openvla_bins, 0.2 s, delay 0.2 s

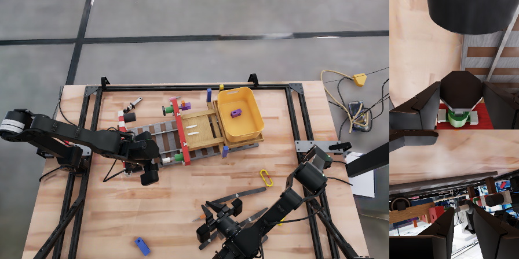R 39 264 907, -61 -44 65, -78 44 -44, 17. L -128 116 961, 50 26 83, -23 -88 42, 38. Camera 1017, -1 -43 -90

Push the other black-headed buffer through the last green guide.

128 128 128 128 128 128 55 133 127 128 128 128 128 0
